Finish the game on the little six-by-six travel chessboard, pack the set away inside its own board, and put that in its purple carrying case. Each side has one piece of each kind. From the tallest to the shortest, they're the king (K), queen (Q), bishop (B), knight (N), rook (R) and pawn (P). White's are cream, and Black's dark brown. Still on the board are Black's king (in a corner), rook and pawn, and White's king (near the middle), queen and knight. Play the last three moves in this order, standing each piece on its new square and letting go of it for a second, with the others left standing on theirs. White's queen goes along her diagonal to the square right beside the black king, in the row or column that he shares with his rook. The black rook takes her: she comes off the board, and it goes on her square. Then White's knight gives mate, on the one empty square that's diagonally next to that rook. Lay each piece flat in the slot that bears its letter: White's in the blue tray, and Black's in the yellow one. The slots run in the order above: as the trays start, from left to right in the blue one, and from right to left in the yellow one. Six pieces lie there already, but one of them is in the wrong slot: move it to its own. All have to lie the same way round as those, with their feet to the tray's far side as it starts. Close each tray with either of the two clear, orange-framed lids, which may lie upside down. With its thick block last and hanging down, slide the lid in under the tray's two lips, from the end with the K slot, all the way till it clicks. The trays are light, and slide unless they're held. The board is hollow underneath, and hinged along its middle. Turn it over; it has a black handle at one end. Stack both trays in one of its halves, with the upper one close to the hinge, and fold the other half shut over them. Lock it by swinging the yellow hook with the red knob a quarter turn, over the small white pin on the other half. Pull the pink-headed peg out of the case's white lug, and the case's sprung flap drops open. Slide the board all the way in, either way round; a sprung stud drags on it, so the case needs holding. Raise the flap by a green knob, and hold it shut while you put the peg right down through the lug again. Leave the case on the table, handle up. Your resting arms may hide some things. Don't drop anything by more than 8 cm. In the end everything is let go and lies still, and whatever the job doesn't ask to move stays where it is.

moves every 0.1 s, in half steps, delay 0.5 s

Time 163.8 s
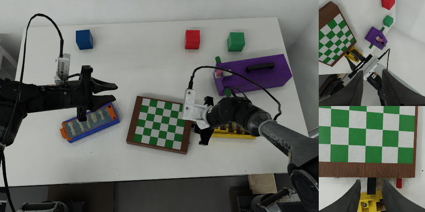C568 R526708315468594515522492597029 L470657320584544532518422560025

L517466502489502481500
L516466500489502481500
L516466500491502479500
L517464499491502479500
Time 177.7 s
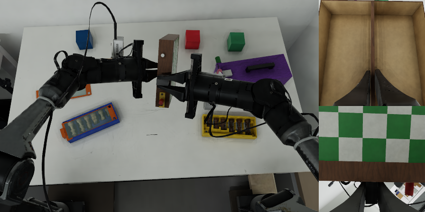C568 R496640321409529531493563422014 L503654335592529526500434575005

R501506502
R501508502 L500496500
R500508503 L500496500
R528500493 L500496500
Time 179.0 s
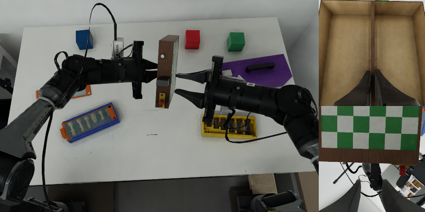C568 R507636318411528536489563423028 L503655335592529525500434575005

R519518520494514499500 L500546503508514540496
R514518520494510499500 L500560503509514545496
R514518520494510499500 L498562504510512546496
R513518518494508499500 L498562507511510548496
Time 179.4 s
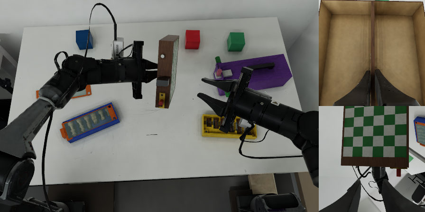C568 R519637317419527552474563427028 L503655335592529525500434575005

R511516517496508501500 L496560511514510548496
R507512512 L496558514516508547496
R505508509 L496558517518508547496
R501502504 L494558518521508547496
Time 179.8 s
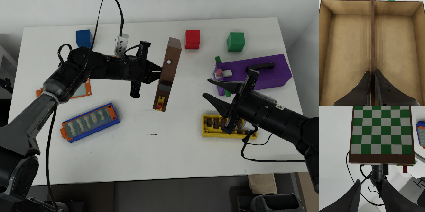C568 R523637317422527557470563428028 L503659335588544520518432571005

L492556522524506548496
L492552525527506545496
L492550528530508545496
L492546530533508543496
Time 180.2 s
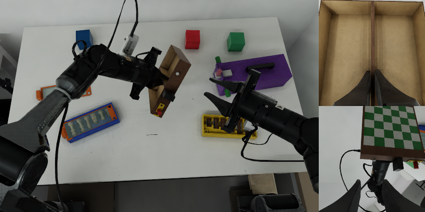C568 R524640319425529559467562428028 L503669334574566515543437565005

L494544534536510543496
L495542538539510543496
L496538539542514541496
L498536541543516539496
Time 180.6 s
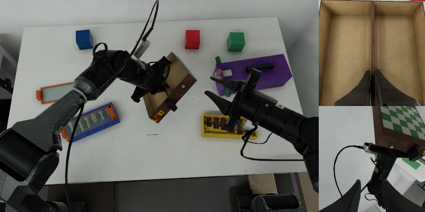C568 R525640320425528560466562429028 L502678333556581515562447557005

L498534541545518538496
L498534541543520539496
L499536540543524539496
L498536538543528539496
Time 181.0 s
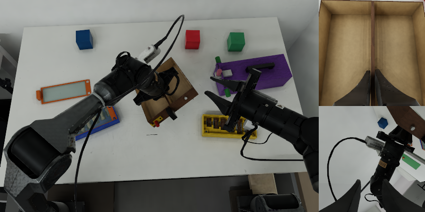C568 R525640320425528560466562429028 L501686333536591520577459548005

L499534537545532538496
L501532536544534537496
L504530536541534534496
L506524532534532529496
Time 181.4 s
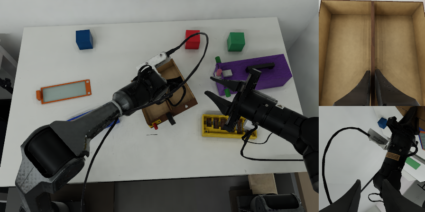C568 R525640320425528560466562429028 L501693334521593529586468540005

L507514530529528523496
L506508526523522515496
L506506526519520510496
L506506523515518508496
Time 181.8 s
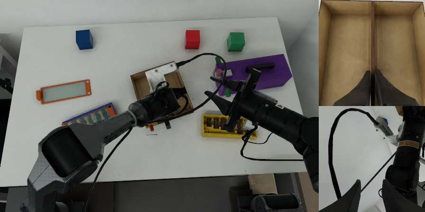C568 R525640320425528560466562429028 L500702336504591542595483526005

L505502522515518508496
L505502522515518508496
L504504520515518508496
L504508520514518507496
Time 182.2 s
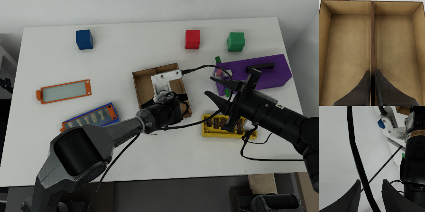C568 R525640320425528560466562429028 L500706337500588548598490520005

L504506517512518508496
L506504516511518507496
L506504516511518507496
L506504516511518507496
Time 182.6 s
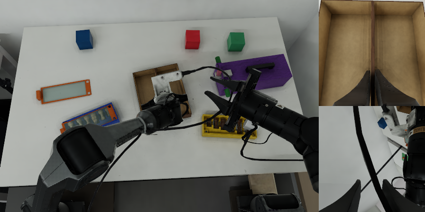C568 R525640320425528560466562429028 L500708337499587550598490519005

L506504516511518507496
L504504515509518508496
L504502515509516508496
L503502513508514506496
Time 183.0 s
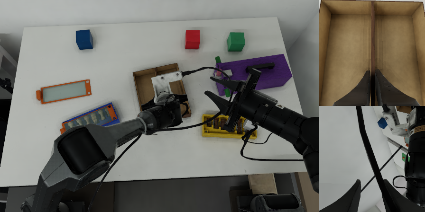C568 R525640320425528560466562429028 L500709338499586551598489519005

L500500513507510505496
L496500511505504503496
L494500508
L494502505
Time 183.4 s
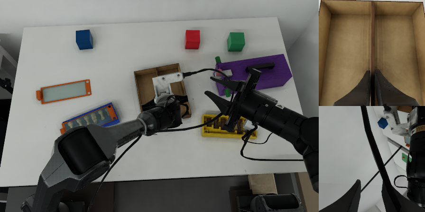C568 R525640320425528560466562429028 L500709338500586552598490516005

L494502502
L494500502
L494500502
L494500502
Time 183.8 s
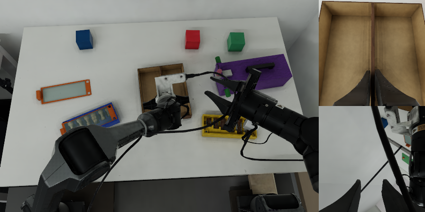C568 R525640320425528560466562429028 L502709339502584554599491510005

L494500502
L494500502
L496500501
L498500501498500501515
L498500501498500501515
L500496500500500500511
L507484496
L512484495
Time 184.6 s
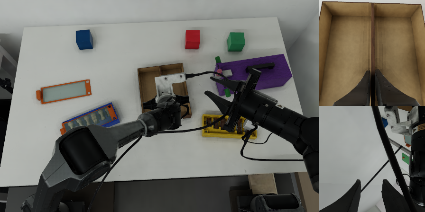C568 R525640320425528560466562429028 L501709339502584555599491510005

L509484495
L507486496
R484510500504488489540 L506462498
R469522500511476478540 L502442499
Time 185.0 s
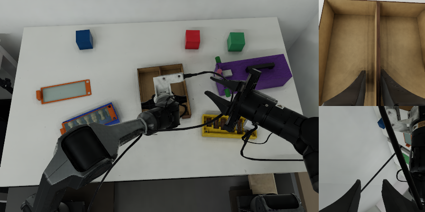C568 R525640320425528560466562429028 L500712340500584554599492512018

R457528502515466472540 L483430498497504500500
R453528500520462468521 L467428498496506501500
R457524499520464471509 L442454499494510499500
R462520498521468475500 L416486502492510499500
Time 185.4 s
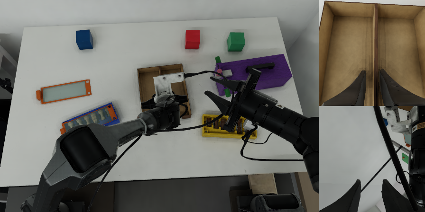C568 R525640320425528560466562429028 L500710340501584554599492511018

R466518497519472479500 L409506503490512498500
R468516496517472480500 L417512504494514492500
R468514496519472482500 L422510503497514490500
R471514496519472482500 L424510503498512486500
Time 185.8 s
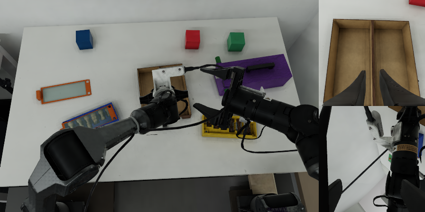C568 R518645320420536549487569428082 L499698340504584554599490508018

R471514496522472482500 L426510505501510486507
R469514494522470482500 L427510506503508485508
R469512494520470483500 L428510508506506485500
R469512494520470483500 L428510508508504485500
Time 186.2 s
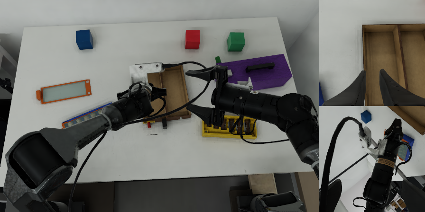C568 R513650320418541539506574433083 L483696340507586550599490504018

R471512493521470485500 L428508508511502485500
R471510493523470486500 L430508509511500485500
R471510493523470486500 L429506512516498484500
R471508493524470488500 L429506515520496483500
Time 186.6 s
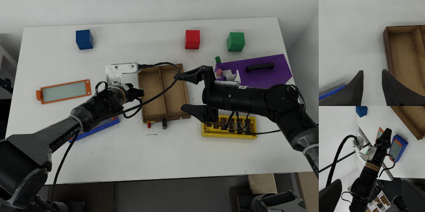C568 R508654320417546531522578442083 L467696340513586550599486499025

R472508492524470488500 L429502518524494482500
R472508492524470488500 L427500519524492488500
R471508490524468488500 L429498520521492491500
R472506492525468490500 L430500519520492493500
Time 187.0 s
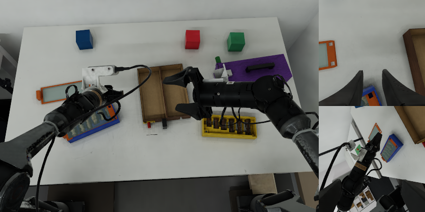C568 R503658320416550522536580453083 L453697340516583553598483498025

R472504492526468491500 L427500519522490495500
R474504491526470491500 L424500519524490498500
R474504491526470491500 L423498520527488498500
R474502491525468492500 L420498523528486500500
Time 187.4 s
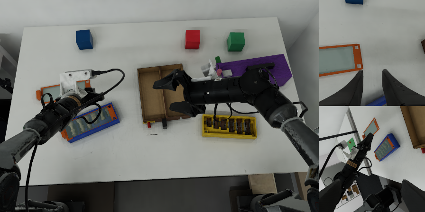C568 R498662320417554514547581466083 L438698340515578561598481500025

R475502492526468494500 L417498522528484503500
R475500492526468494500 L414502522527484504500
R475500492527470495500 L411500522528482505500
R475498492527468495500 L409500521529482510500
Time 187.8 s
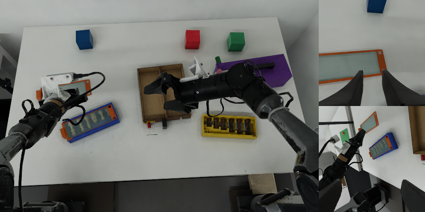C568 R493666320418557507556581483083 L425698340511573568599483502025

R475498492527468495500 L409498521529480513500
R472498492530466496500 L409510519527480514500
R470500492533462496500 L409522519528480515500
R477494491529470497500 L430520516525484511500
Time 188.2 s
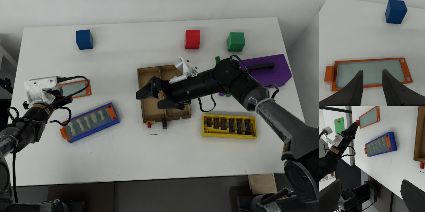C568 R488670320420560500560580500083 L412698341503566575599488507025

R475494492530468498500 L456506513521488506500
R471496493533464499500 L473492512517490502500
R465498495537460498500 L481490511516490500500
R465500495538458499500 L482490510514490498500
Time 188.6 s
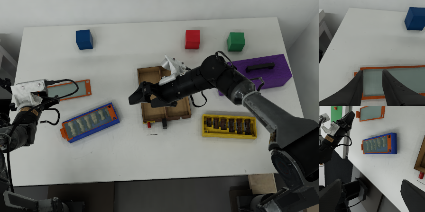C568 R484674320422563495561577516083 L400700342494560580599495511025

R464498494538456499500 L482490510514492498500
R465496495540456501500 L485490510514492498500
R465494495541456502500 L488488510514494498500
R465492495541456502500 L492486509513496500500
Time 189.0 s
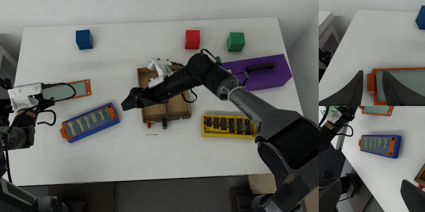C568 R478679320425566489558572538083 L394703342489556582599499514025

R463490497541456505500 L495486507508498501500
R465490498541458505500 L498490504
R464488501541458505500 L500494503
R464486501541458505500 L500496503
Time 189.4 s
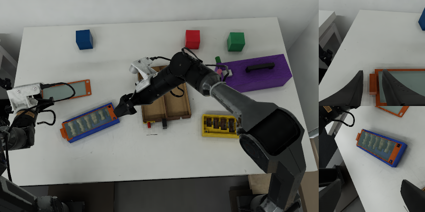C568 R471685320430569483547563561083 L393704343487555583599498516025

R464482501542458507500
R464482501542458509500
R463480502542458509500
R461478504542458509500
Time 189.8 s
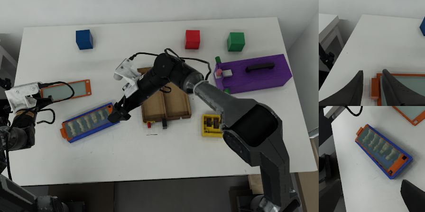C568 R464691320434572479530552580083 L392703343486552584598497518025

R461474504543460511500
R461472506543460511500
R474460506533472509500
R477458506532476510500
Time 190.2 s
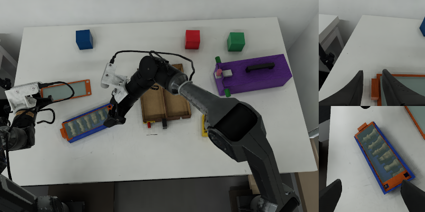C568 R457697320438574476509538592083 L392703343486552585598497518025

R478454508532476510500
R475454510531476513500
R482448510526484509500
R485444510523486509500
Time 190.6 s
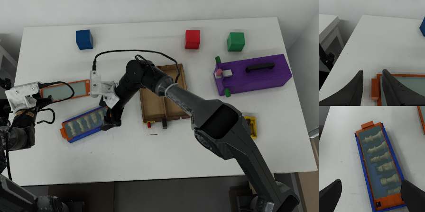C568 R452702320441576474489524596083 L392703343486552585598498518025

R485442510523488509500
R483442511525486511500
R483442511525486511500
R481442511525486511500
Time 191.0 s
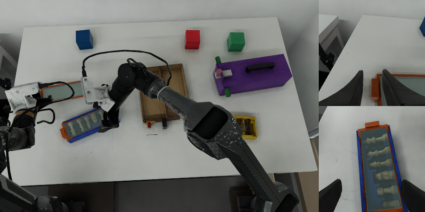C568 R447706319443578474474513596083 L392703343486552585598498518025

R483440511523490512500
R488434510519494510500
R492430512516498510500
R495430512515500508500
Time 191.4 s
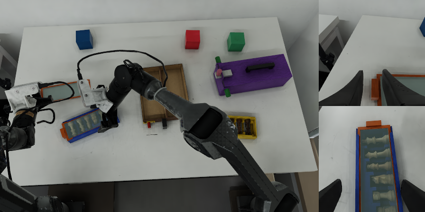C568 R446708319444579474468508594083 L392702344486551585598498518025

R495430512513500510500
R493428514513500510500
R495432512513500510500
R495442509509500508500
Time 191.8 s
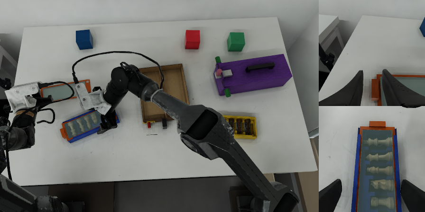C568 R444710319445580474461503592083 L392702344486551585598498518025

R497462505507500505500
R498486501
hold
hold
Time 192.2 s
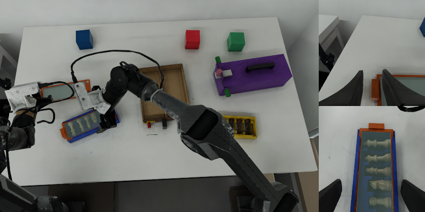C568 R444709319445580475461502592083 L392702344486551585598498518025

hold
R501518502499504498500 L504514499497504500500
R503532503 L506526498494506499500
R504540505497506497500 L507534499493508498500
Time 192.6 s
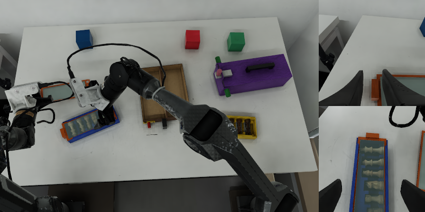C568 R443701320442579478460496592083 L392702344486551585598498518025

R499536506 L507534499493506498500
R497532503499502498500 L506528501495504497500
R497532503 L503522500
R498534501496500498500 L501520502497500497500
R497532503 L500522500496500498500
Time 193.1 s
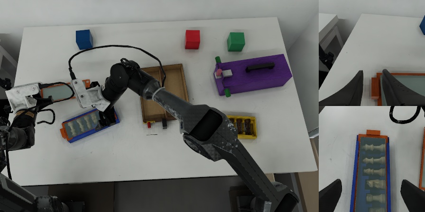C568 R444704320443580478461497592083 L392704343487553584599498517025

R496530501499500498500 L503520500
R496524501 L503520500496500498500
R494516502 L503514500
R495512504 L500508500
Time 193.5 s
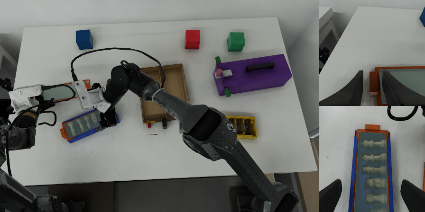C568 R444707321444580479462498592083 L393708343489556582599498515025

R497508503 L502508499
R497508503 L502508499
R497508503 L502508499
R497508503 L500508497
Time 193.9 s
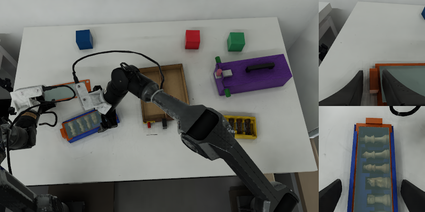C568 R444710320445581478462500593083 L393710343490557581599497514025

R497508500 L500508497
R497504500 L502504499
hold
hold
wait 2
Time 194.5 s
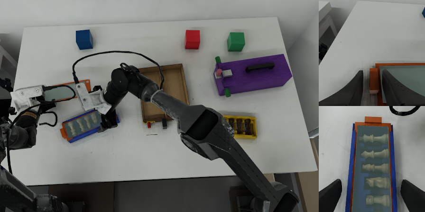C568 R444711321445581478462499593083 L393711343490557581599497514025

hold
R500500500497500500460
R500500500499500498460
R502500499499500498460
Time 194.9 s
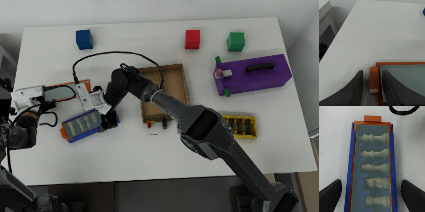C568 R444712321445581478462499593083 L392711343490558581599497515025

R503500497499500498460
R502500499499500498460
R503500497499500498460
R503488497
R502476499
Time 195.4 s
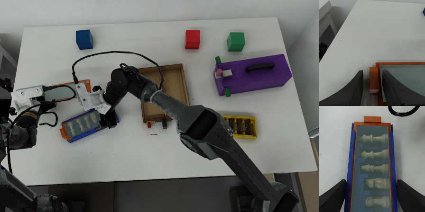C568 R443712321445580478462499592069 L393711343490558581599497515025

R502444499504500505490
R503414500509500511490
R503394503514502514490
R501388504516504516490
R510420512509516505490
R521452516503528495490
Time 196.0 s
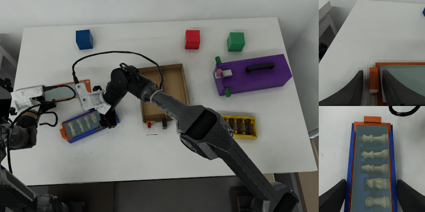C568 R444711320446581477462501593069 L393711343490558581599497515025

R532480520498540486490
R536492522497546484490
R537492526500548484490
R537490529501550486490
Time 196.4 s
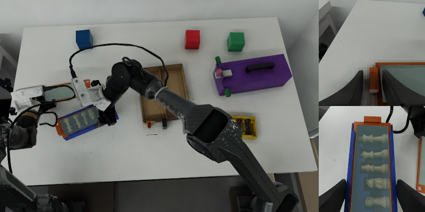C568 R445699320443579480462496593069 L393711343490558581599497515025

R537490529503550487490
R537490529505550488490
R538492530507550489490
R541494534508550491490
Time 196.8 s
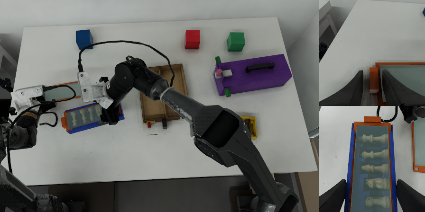C568 R451696322447584489481501598069 L393711343490558581599497515025

R542494535511550491490
R541494536512550493490
R542494538513548494490
R543492539515548496490
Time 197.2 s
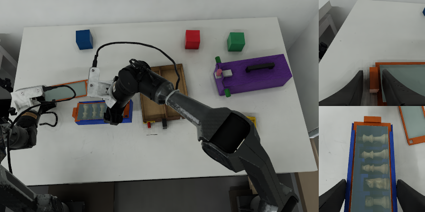C568 R459696324456590500509505599069 L393711343490558581599497515025

R545494541519548497490
R545494541520548499490
R546494543523548499490
R546494543521546501490
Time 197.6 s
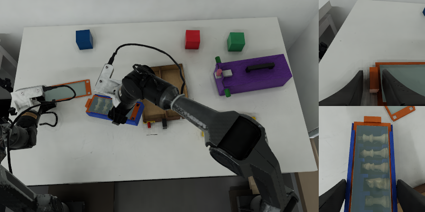C568 R467697326465593510537503593069 L393711343490558581599497515025

R546494545523544502490
R546494545525544502490
R547494547527542504490
R550494547528542505490
